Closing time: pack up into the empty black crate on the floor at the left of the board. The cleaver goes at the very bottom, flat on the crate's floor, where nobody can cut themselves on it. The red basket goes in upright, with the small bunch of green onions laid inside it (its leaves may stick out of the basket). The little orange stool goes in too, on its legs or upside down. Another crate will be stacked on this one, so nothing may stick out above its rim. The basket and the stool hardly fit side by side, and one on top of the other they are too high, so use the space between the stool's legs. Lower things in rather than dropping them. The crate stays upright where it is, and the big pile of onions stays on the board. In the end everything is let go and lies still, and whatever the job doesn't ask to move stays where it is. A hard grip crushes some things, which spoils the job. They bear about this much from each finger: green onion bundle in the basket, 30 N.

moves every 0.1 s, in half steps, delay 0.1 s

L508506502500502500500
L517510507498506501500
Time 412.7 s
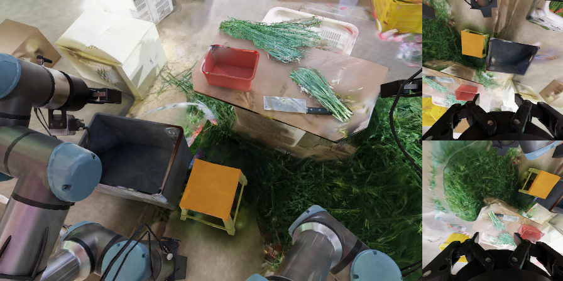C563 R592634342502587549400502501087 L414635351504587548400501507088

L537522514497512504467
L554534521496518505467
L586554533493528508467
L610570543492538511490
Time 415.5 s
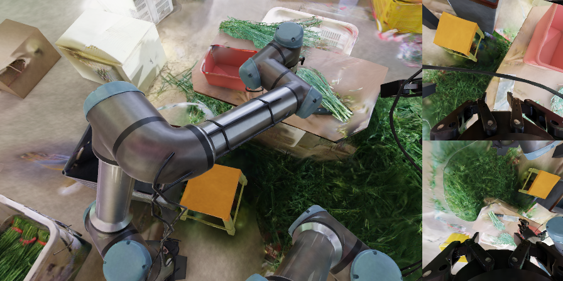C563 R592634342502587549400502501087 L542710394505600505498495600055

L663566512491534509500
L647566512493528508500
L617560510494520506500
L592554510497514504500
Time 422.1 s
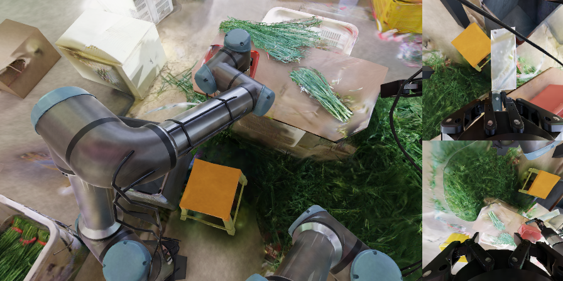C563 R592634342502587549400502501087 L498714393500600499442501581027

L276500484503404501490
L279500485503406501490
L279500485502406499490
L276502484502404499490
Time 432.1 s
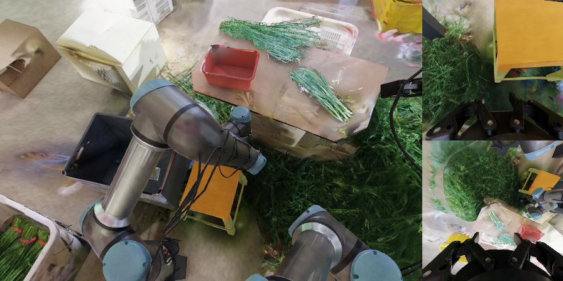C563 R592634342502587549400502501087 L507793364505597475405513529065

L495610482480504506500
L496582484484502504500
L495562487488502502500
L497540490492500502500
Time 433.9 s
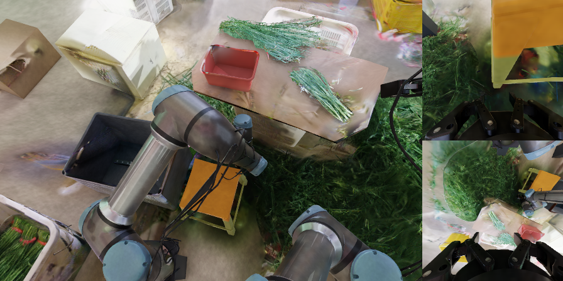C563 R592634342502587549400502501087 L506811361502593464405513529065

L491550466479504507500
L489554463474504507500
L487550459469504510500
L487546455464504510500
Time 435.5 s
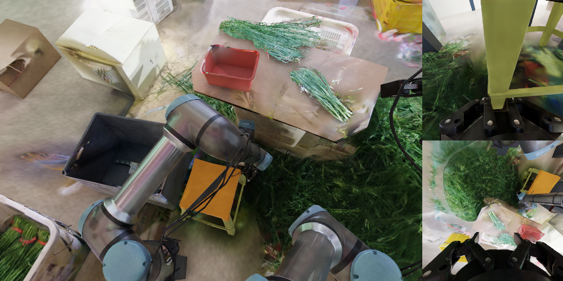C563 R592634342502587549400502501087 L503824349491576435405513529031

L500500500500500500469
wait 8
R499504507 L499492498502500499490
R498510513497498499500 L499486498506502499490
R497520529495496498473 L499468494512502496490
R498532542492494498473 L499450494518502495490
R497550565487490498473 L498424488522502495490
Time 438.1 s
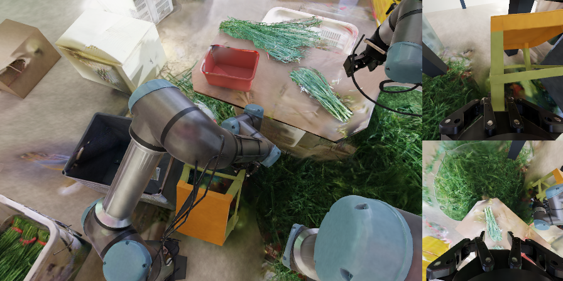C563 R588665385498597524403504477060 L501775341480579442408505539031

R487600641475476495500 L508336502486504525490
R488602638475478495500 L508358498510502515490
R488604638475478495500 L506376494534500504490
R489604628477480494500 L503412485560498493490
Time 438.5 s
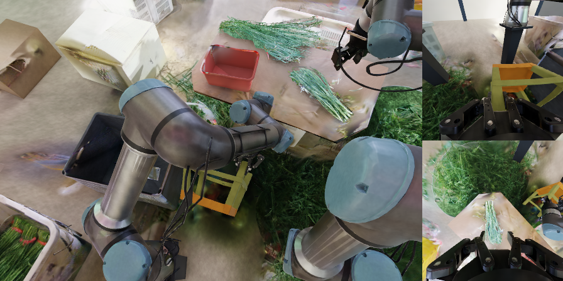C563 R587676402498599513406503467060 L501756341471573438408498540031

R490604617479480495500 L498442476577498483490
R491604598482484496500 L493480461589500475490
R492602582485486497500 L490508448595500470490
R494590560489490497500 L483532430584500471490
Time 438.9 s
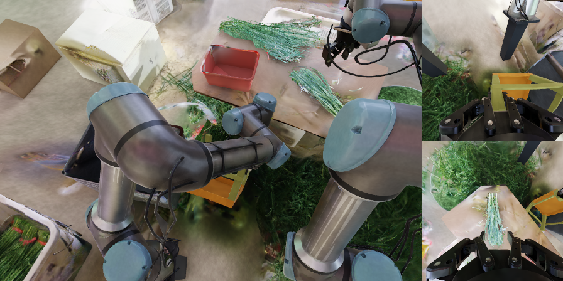C563 R586689416499600504409501460060 L501749338475589462408491539031

R495580541492492498500 L477548415574500474490
R497562524495496498500 L470552398551500482490
R499548514 L465552387534500486490
R499532507 L459550372515498494490
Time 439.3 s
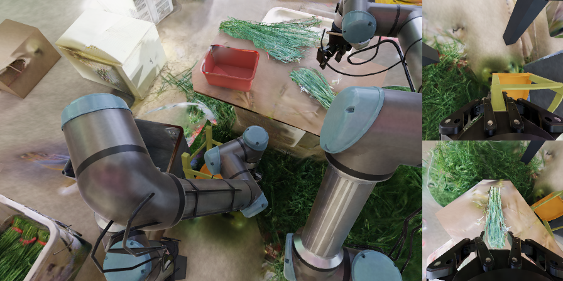C563 R585698422500600500410500457060 L499754328484598491407488536031

R500520504 L457550360500496500490
R501512502 L454552355488494504490
R500508500 L454554350480492509490
R500506500 L456554358472492511490
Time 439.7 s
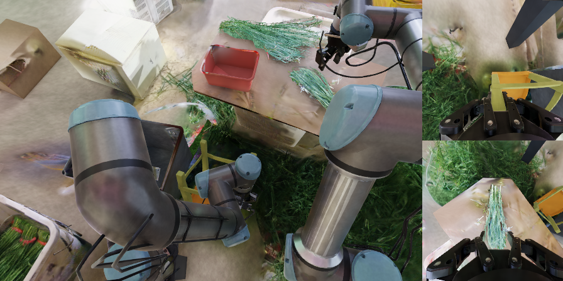C563 R585701423500600500410500456060 L494760312485599493407488534031

R500506500 L457556364468492513490
R500500500 L500500500500500500490
L500500500
L507488526506502499490
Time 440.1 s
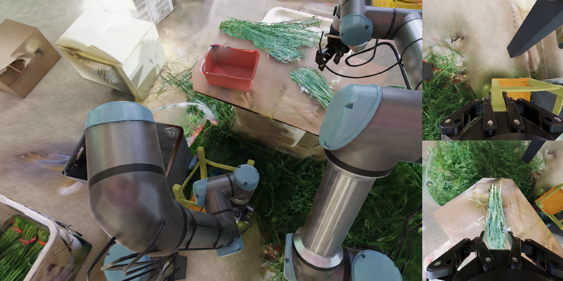C563 R585701423500600500410500456060 L490765302483598486406488533031

L507488526508502498490
L506492515
L505494509
L505496504
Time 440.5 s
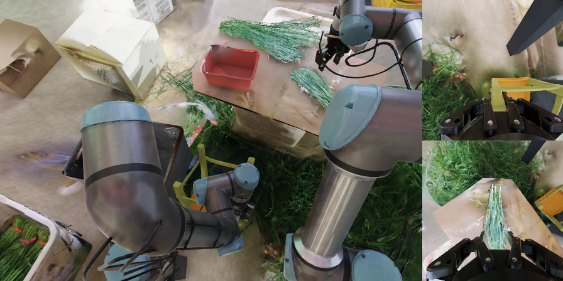C563 R585701423500600499410500456060 L491764304483598489407488533031

L504496503
L504496503
hold
hold
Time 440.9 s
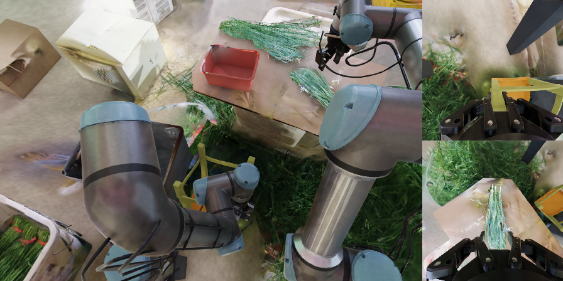C563 R585701423500600500410500456060 L491763305484598490407488533031

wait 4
L497504495
L496506488498500501490
L491512475496498500490
L487518464
L483526448492498502490
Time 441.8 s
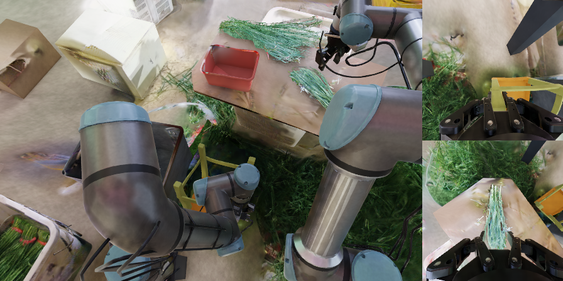C563 R585701423500600500410500456060 L491763304484598489406488533031

L479532436488496504490
L476542426485496506490
L474548421483494507490
L473556419481494508490
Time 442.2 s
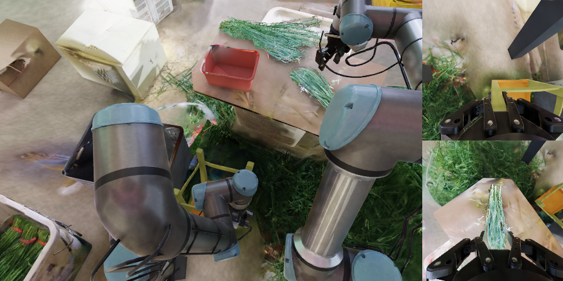C563 R585701423500600500410500456060 L489767297483597485406488532031

L473560419480494509490
L475560423480494509490
L476558429480494509490
L478554434481494508490
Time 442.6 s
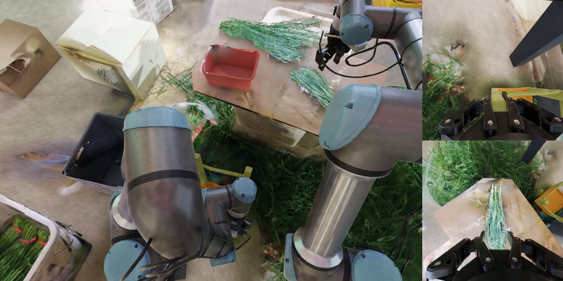C563 R585701423500600500410500456060 L487774288480595477406488531031

L479550441483494507490
L482544450487494505490
L484540458488496504490
L487530468492496502490
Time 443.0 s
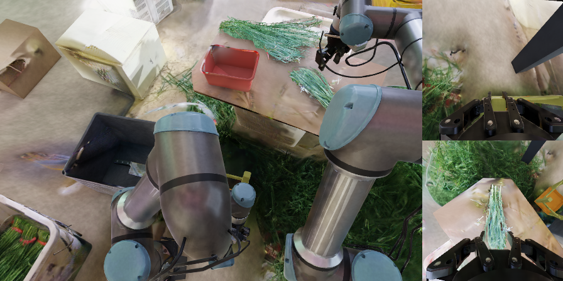C563 R585701423500600500410500456060 L484780281478593470405488530031

L489524476494498501490
L494516485496498502529
L495510491498500501529
L494506494498500501529
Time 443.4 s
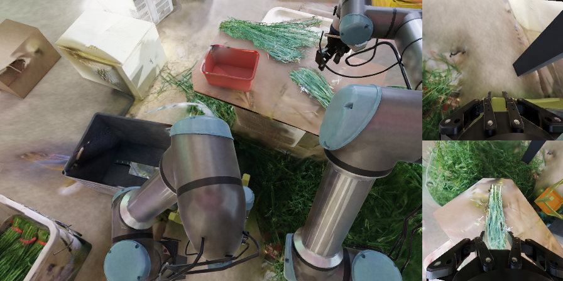C563 R585701423500600500410500456060 L484783278478592467405488529031

L495504496498500501529
L496502497498500501526
L497502499498500501511
hold
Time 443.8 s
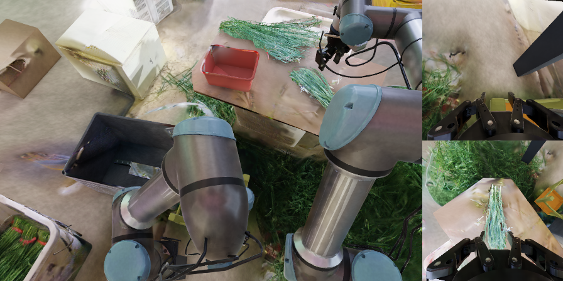C563 R585701423500600500410500456060 L483783277478592467405488529061

hold
hold
hold
hold
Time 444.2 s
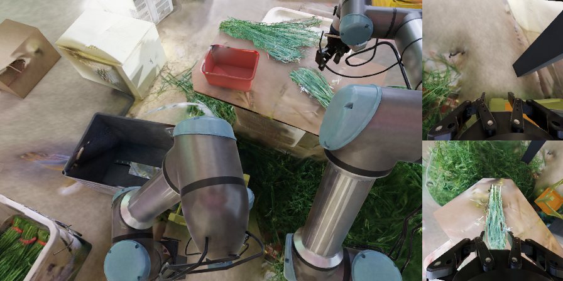C563 R585701423500600500410500456060 L483783277478592466405487529060

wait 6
L502494504
L505490509
L511478524
L517466541
L525462559507500496500
L533460573511502494500
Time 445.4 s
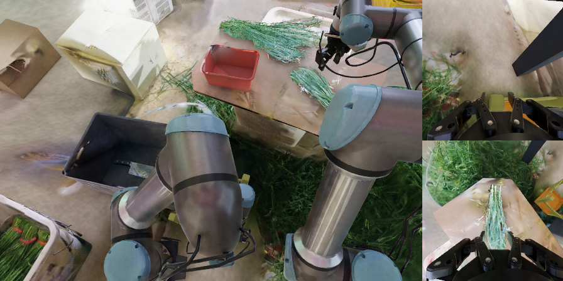C563 R585701423500600500410500456060 L484781279478592467405487529060

L542468591522502490500
L549478603531504486500
L552488610538506482500
L555496616543506479500
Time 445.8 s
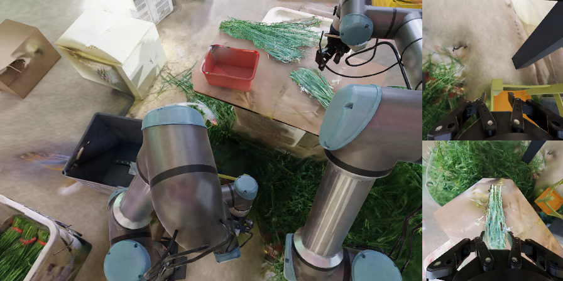C563 R585701423500600500410500456060 L488777289481595474405488529060

L555502611543506479500
L552504606543506479500
L542504586536504483500
L531504567527504488500
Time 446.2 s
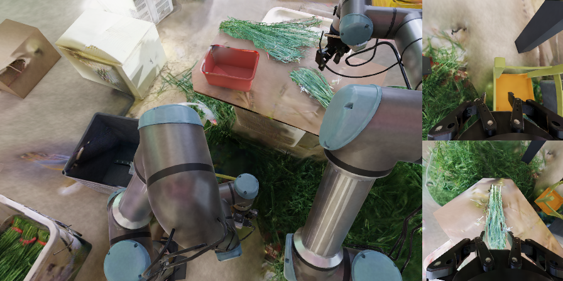C563 R585701423500600500410500456060 L495777303489599492405491530060

L521502543519502492500
L511502524512502496500
L507502512505502497500
L503500505
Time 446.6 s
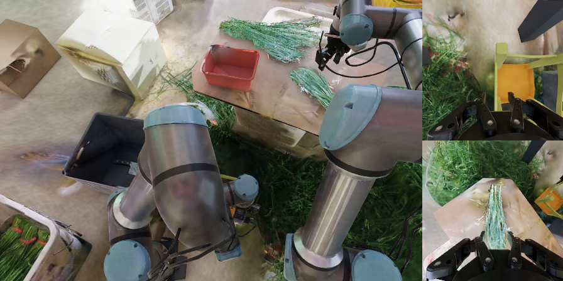C563 R585701423500600500410500456060 L498778309493600501405493530060

hold
hold
hold
hold
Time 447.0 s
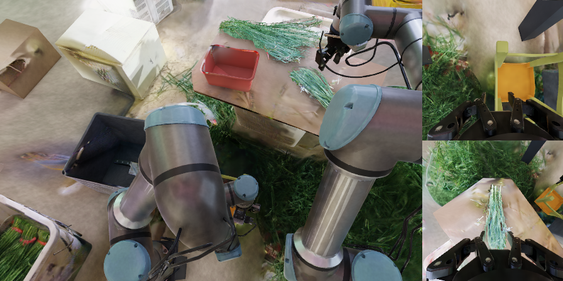C563 R585701423500600500410500456060 L498778309493600502405493530060

R500510500 L498510501501500502485
R502518499 L498518501501500502485
R501544497 L497532504501500502485
R502570495500498500500 L499542503
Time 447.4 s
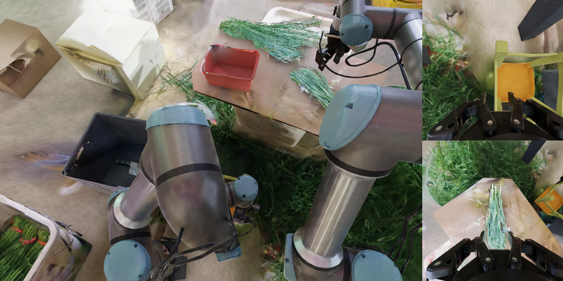C563 R585701423500600500410500456060 L498779309493600502405493530055

R503596494 L499554503501500502495
R504614491500496500500 L497560504
R504620491 L497564504502500504500
R506622490498496501500 L496564505
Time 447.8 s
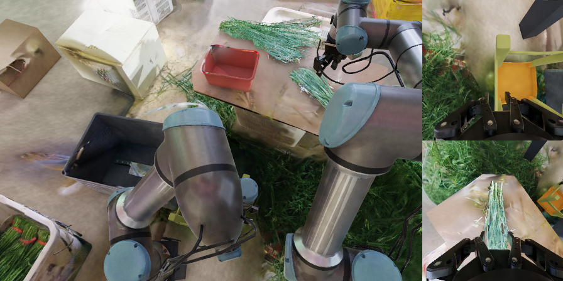C563 R585711422500600500410500455060 L497784310492600502405492531045

R504612491 L497558504
R503604494 L496552502
R502584495 L498542501
R503566496 L498534501
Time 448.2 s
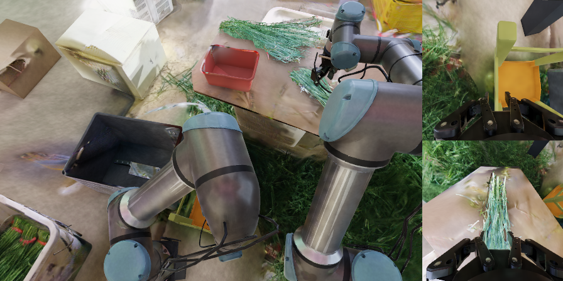C563 R586724422500600500411500454060 L497792310491600503405490531045

R501546497 L500522500500500500460
R501530497 L501514502500500500460
R501520497 L501508502500500500460
R501512497 L503504501
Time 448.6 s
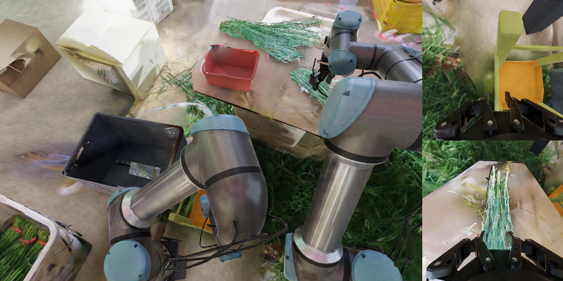C563 R586729421500600500411500454060 L497795310491600503405490531040

R501508497 L503502501500500500466
R502504499 L502500499500500500480
L502500499500500500489
L500500500500500500489
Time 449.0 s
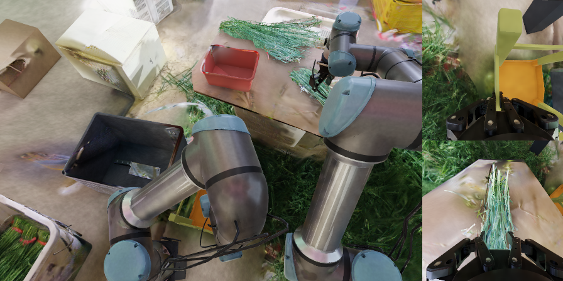C563 R586731421500600500411500454060 L497795310491600503405490531011

L500500500500500500489
hold
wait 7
R497502499503500501479
R497504499503498501479
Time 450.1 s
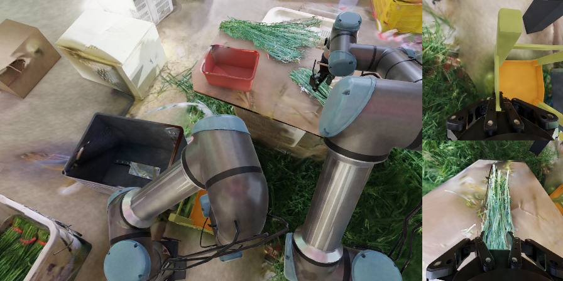C563 R586731421500600499411500454060 L497795310491600503405490531011

R497506499503498501479
R498508496
R499508498500498500491
R499506498
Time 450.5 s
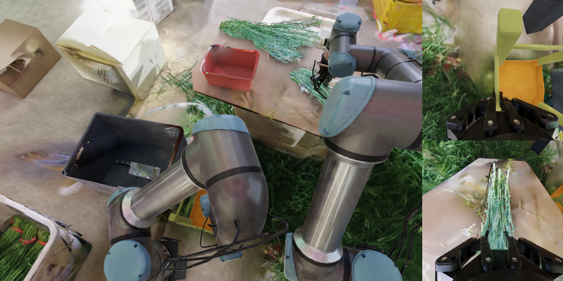C563 R586731421500600500411500453039 L497795310491600503405490531011

R499508498
R499510498
R499512498
R501514497
R500516496
R500516496
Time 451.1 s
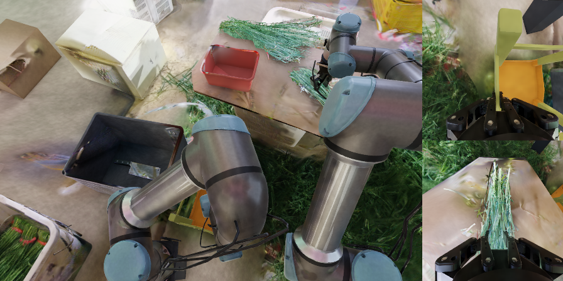C563 R586732421500600501412500453039 L497795310491600503405490531011

R500516496
R500512496
R501512497
R501514497
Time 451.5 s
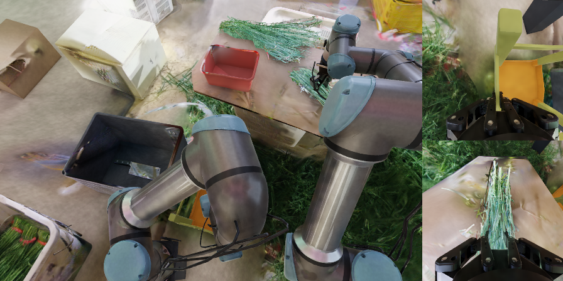C563 R586733421500600501412500453039 L497795310491600503405490531011

R499514498
R499514498
R499514498
R499514498
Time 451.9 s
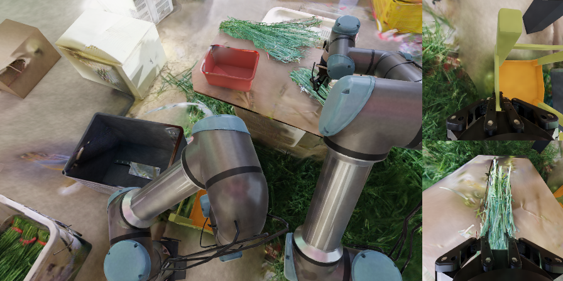C563 R586734421500600501412500453039 L497795310491600503405490531011

R501510497
R501510497
R501510497
R499512498
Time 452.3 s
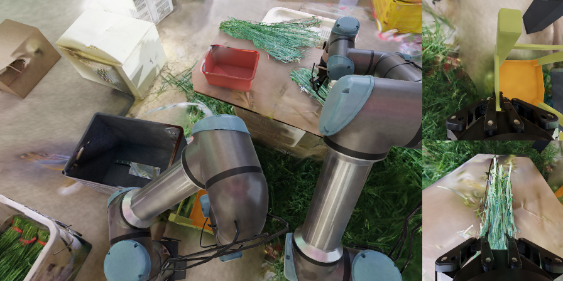C563 R586735421500600501412500453039 L497795310491600503405490531011

R499512498
R499512498
R499512498
R501512497
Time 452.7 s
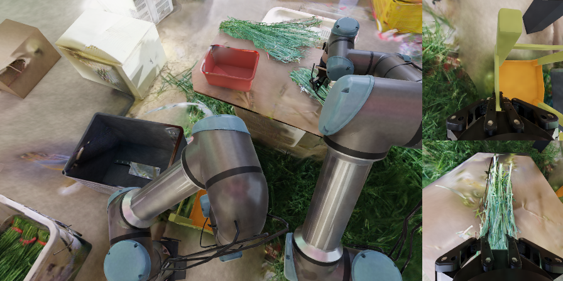C563 R586735421500600501412500453039 L497795310491600503405490531011

R501512497
R501512497
R499510498
R499510498
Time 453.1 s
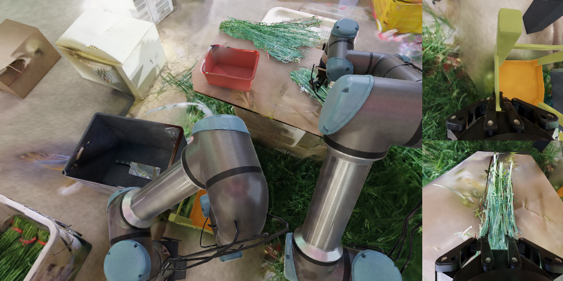C563 R586736421500600501412500453039 L497795310491600503405490531011

R499510498
R499512498
R501512497
R501512497
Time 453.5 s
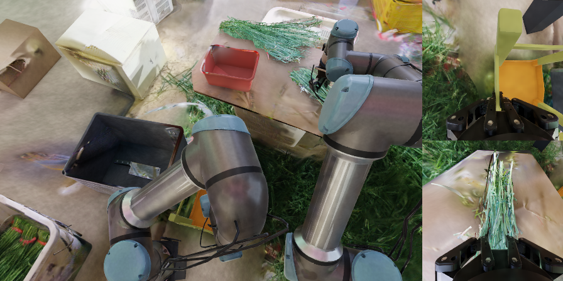C563 R586737421500600501412500453039 L497795310491600503405490531011

R501512497
R499512498
R498512496
R500500500
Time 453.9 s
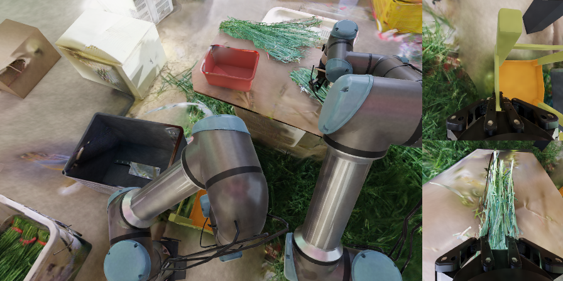C563 R586738422500600501412500453039 L497795310491600503405490531011

hold
R500498500
R499496498
hold
hold
